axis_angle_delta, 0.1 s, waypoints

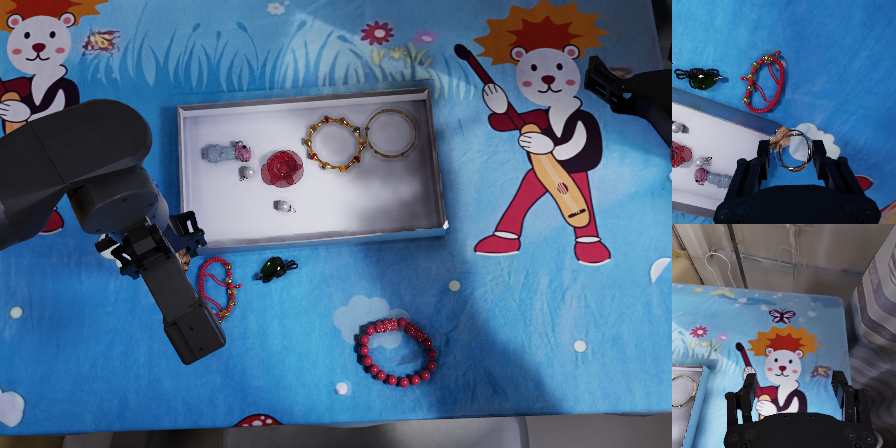R 476 -239 213, 82 8 -56, 12 -99 3, 72. L 328 228 82, 0 0 -100, -44 90 0, 39. Camera 115 59 906, 29 -1 -96, -3 -100 0

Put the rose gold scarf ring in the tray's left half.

left position: 2.9 -2.0 0.0; rotation: -0.01 0.05 1.00 2.6; gripper: 3.2
